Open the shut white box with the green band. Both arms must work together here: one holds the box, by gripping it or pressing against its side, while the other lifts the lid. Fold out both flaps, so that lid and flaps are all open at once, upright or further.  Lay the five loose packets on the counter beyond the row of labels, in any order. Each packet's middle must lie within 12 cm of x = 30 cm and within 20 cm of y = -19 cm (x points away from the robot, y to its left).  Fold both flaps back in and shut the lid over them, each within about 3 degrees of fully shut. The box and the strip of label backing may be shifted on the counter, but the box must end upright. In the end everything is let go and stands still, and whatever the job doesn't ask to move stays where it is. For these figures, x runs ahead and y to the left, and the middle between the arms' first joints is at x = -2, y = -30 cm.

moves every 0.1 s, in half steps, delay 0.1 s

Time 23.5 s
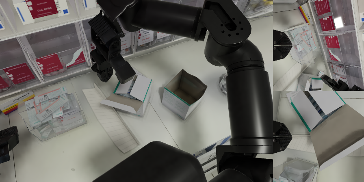C553 R474654378493597525428512432000e549577345 L426617308499561579600500501000e395598188

R567562519526448439500e419490474
R572538528523456442500e427492471
R570516531518464446500e437494473
R561498531515474456500e452496476
R546490525511484467500e467496482
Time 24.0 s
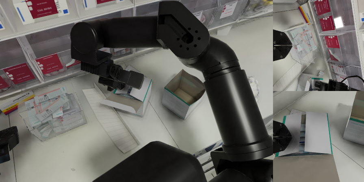C553 R491663385525585546474552419000e532575339 L426616308499561579600500501000e395598188

R530490516507492479500e479498489
R512494507504496493500e491498495
R504500502
hold
hold
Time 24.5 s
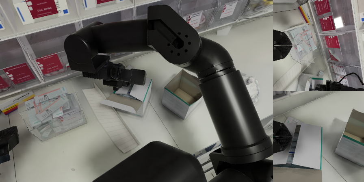C553 R494661387530581550482557420000e529575337 L426616308499561579600500501000e395598188

hold
R503512499
R504522502
R509526500
R511526497
R519512494499500497500
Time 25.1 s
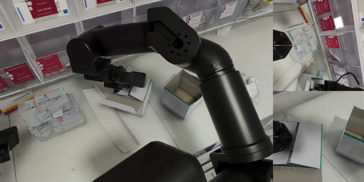C553 R495665387530581551482557420000e529575338 L426616308499561579600500501000e395598188

R525500491
R527480492498502495500
R527466492498502492500
R526464494499500493500
R529470493
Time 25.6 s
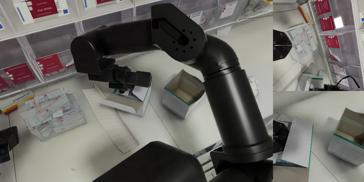C553 R502661385534580549484556419000e532573338 L426616308499561579600500501000e395598188

R530482491499500497500
R529490493
R527494492499500497500
R530492491
R528492490499500497500
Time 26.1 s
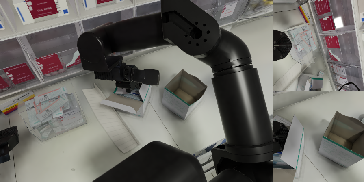C553 R509659382536580548485556418000e538568337 L426616308499561579600500501000e395598188

R527492492
R527494492499500497500
R530494491
R508502498504500509500
R487512507507500520500
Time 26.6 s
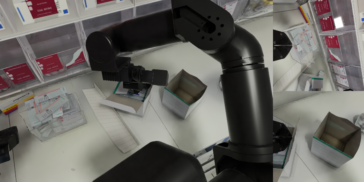C553 R514658381535580549484556419000e544565338 L426616308499561579600500501000e395598188

R478516506507500524500
R477518504507500524500
R477516504507500524500
R477516504507500524500
R477518504507500524500
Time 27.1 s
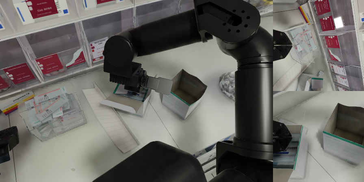C553 R508662383517582555471558424000e556567341 L426616308499561579600500501000e395598188

R478520502507498524500
R478520502507498524500
R478520502507500524500
R478514502504500518500
R478506502501500510500
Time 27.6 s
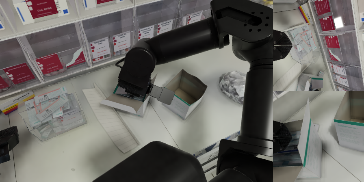C553 R503666385500579561460556427000e565571343 L426616308499561579600500501000e395598188

R474486506e484488496
R473470508
R471462511
R470466513
R469476511
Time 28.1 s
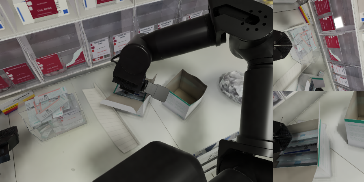C553 R496661387499579561459555428000e562569342 L426616308499561579600500501000e395598188

R469484511
R481494506
R482496504
R477496505
R471494507
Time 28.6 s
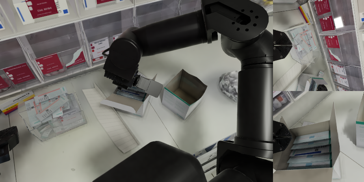C553 R490658389499579562459556428000e556568342 L426616308499561579600500501000e395598188

R473496508
R473494508
R473494508
R482496504
R510484499495500488514
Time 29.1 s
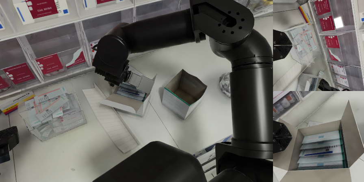C553 R485657391499579562459556428000e549567340 L426616308499561579600500501000e395598188

R532470495492500477510
R538456502494500474519
R539456503492500473513
R520472504496500486509
R503488504
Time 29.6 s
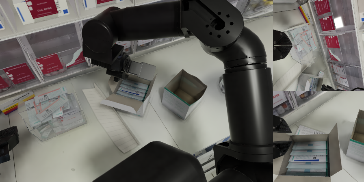C553 R493649391514582556471557424020e543564337 L426616308499561579600500501000e395598188

hold
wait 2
R509520500494500499500e502508505
R527566501482500499500e508524518
R546600500474500497500e517538527
R545588497479502497500e516534525
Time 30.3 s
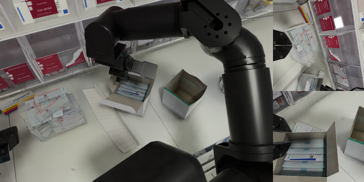C553 R497660391514587547471549418020e544566338 L426616308499561579600500501000e395598188

R522544494489502499500e509518512
R505512498
hold
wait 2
R502510501
R503520504
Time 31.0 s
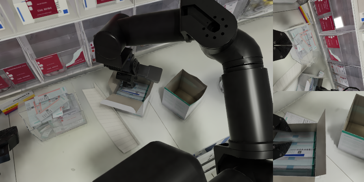C553 R500666391515589543471546416020e545570341 L426616308499561579600500501000e395598188

R503526504
R505528503
R507528504
R507528504
R506528506
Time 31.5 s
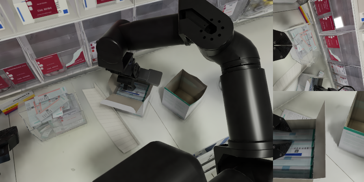C553 R500672391515589543470545416020e545573343 L426616308499561579600500501000e395598188

R505528507
R505522507505500498500
R505516507511500497500
R508510507515500492500
R509508509519500490500
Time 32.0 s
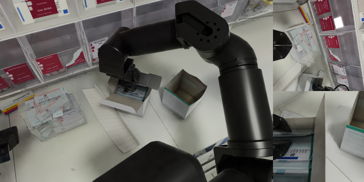C553 R501675394516585550471553420020e545575343 L426616308499561579600500501000e395598188

R509508512511500492500
R512506516
R511504513
R508506502
R505506498498500499480
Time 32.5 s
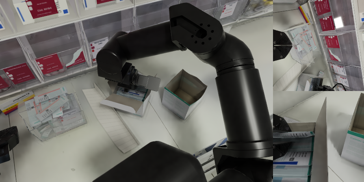C553 R502675397518582555473558423020e543576343 L426616308499561579600500501000e395598188

R506506497498500499480e509508505
R505504498500500500487
R503502499500500500494
R503502499500500500494
R500502500500500500494
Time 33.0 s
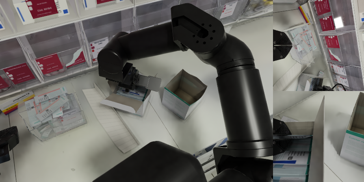C553 R502675397519582554473558423007e544576343 L426616308499561579600500501000e395598188

R497486496
R495470493
R489448494
R487436495
R489426496
R489420494
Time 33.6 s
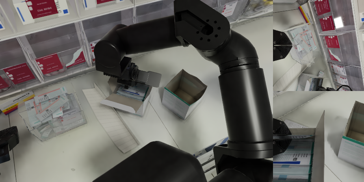C553 R502665394520582554474557422007e544570340 L426616308499561579600500501000e395598188

R490406490
R492396486
R485390474
R476390460
R483428477
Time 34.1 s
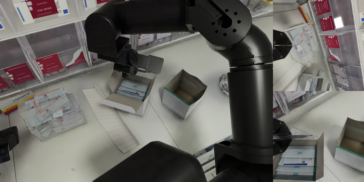C553 R499641387519583553473556422007e544560334 L426616308499561579600500501000e395598188

R494468499
R501494503
R501496503
R501496503
R501496503
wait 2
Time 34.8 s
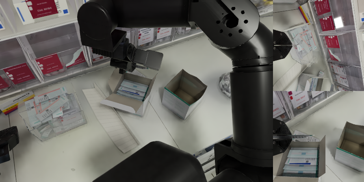C553 R499638387519582554473557423007e543556331 L426616308499561579600500501000e395598188

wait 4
R484500487500494500494e495498497
R449500452498480499494e486496492
R406502401498460499494e476492485
R378504356496444500494e469490478
R374502326496434500494e466490475
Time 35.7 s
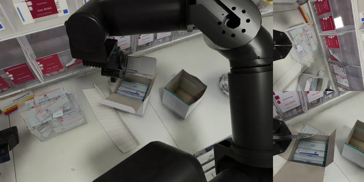C553 R483637370505582557493557418007e540555328 L426616308499561579600500501000e395598188

R390496317500432500494e466490475
R415496326502436501494e470490475
R443498355500448500494e477492480
R467498407500468500494e484496487
R487500461500486500494e493500496
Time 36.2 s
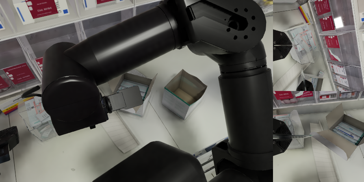C553 R463635334478582554531558424007e534553323 L426616308499561579600500501000e395598188

R499502490
R502504496
R502504496
R502504496
R502504496
R501504498
hold
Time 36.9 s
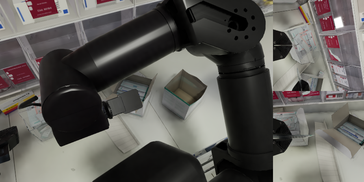C553 R463636333477582553532558425007e533553323 L426616308499561579600500501000e395598188

hold
R498508504e498506504
R496532511501498498494e490524518
R494566524502494496494e482550538
R495600527501490494494e477576551
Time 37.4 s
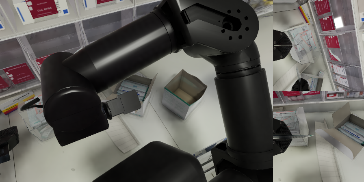C553 R462641335476581554534559427007e531559327 L426616308499561579600500501000e395598188

R497626519501486494494e473598558
R497642505498484495494e474614556
R501652489496484495494e478626552
R503650474494484499494e484628542
R508640461494484499494e491622529
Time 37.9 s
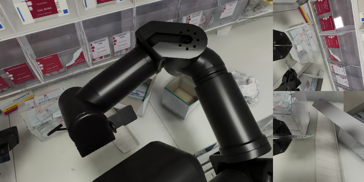C553 R459673337470580551545560433007e526583338 L426616308499561579600500501000e395598188

R511618456493486501494e494608519
R510590457493490501494e499586511
R509554471496496500494e500554504
R505524487e499524502
R500508496
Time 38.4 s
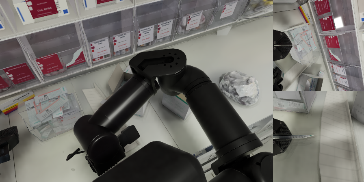C553 R460692330466582546549557434007e525602342 L426616308499561579600500501000e395598188

hold
hold
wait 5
R500510500
R500522500
R503518499498500499515
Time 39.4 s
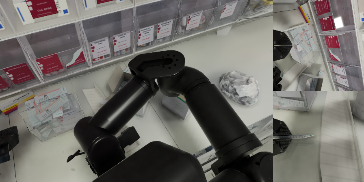C553 R460694330465581547549558435007e525603342 L426616308499561579600500501000e395598188

R504508497498500499515
R503500499498500499512
R500498500500500500505
hold
hold
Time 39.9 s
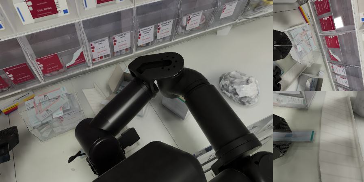C553 R460695330465582546549558435020e525605342 L426616308499561579600500501000e395598188

hold
hold
R514484483
R526468464
R518430492498514499500e500428496
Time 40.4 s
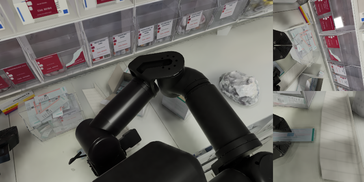C553 R463692326466582546549557434020e525600341 L426616308499561579600500501000e395598188

R506398526496530498500e506402489
R490376552500536504500
R489380553500538504500
R492384557499538502500
R492384561499538502500
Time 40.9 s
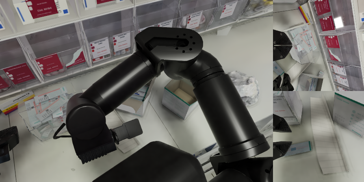C553 R465666334482585549527552419020e527580338 L426616308499561579600500501000e395598188

R497390564499538502500
R498394567499538502500
R500398571499538502500
R500400575499538502500
R498440549500524500500
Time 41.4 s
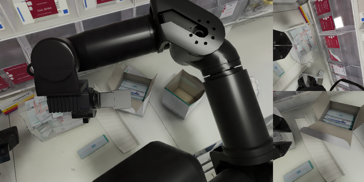C553 R465640349499588548499548412020e528565331 L426616308499561579600500501000e395598188

R497478521502508501500
hold
hold
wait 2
R512512520500506500500e508502507
R544540570500516500500e529512527
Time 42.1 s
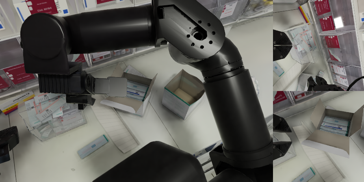C553 R466638352501587549495549413020e529564330 L426616308499561579600500501000e395598188

R587574625497528501500e555528550
R625602650494536499500e575540564
R645614643493534496500e579546559
R638608610493528496500e573542546
R595574563495518497500e550528530
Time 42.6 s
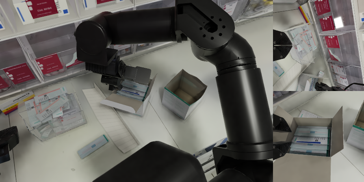C553 R494661385513589544473546416020e542570340 L426616308499561579600500501000e395598188

R542532523498506499500e523512512
R508508502
hold
hold
hold
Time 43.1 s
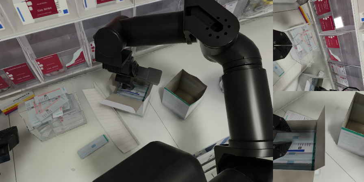C553 R499665388515589543471546416020e547573343 L426616308499561579600500501000e395598188

R502508508
R504516514
R506522515
R504520514498502499500
R504520514e492502498
R504520514e492498498
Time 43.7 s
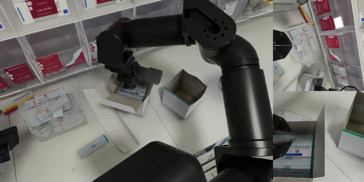C553 R500670391515589542471545416020e547576344 L426616308499561579600500501000e395598188

R507518513503502499500
R504520509505502498500
R504526505506500497500
R504528502506498497500
R504522502508500498500
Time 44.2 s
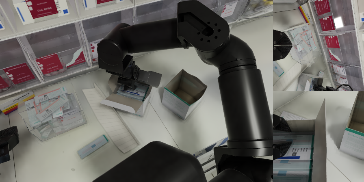C553 R501675394516587547471550418020e545577344 L426616308499561579600500501000e395598188

R504514502509500496500
R507512508507500495500
R510510515510500494500
R508496511506500497500
R504484497
